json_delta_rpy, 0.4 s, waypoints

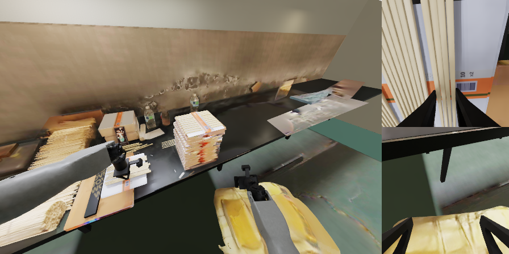R 603 -274 -23, 80 -7 -60, 1 -99 12, 89. L 548 429 74, 0 0 -100, -95 -31 0, 26. Base. Camera 151 61 703, 81 0 -58, 0 -100 0

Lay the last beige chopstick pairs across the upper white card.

{"left": {"position": {"x": -4.1, "y": 3.6, "z": -6.5}, "rotation": {"roll": 0.1, "pitch": 0.1, "yaw": 1.7}, "grip": 0.23}}
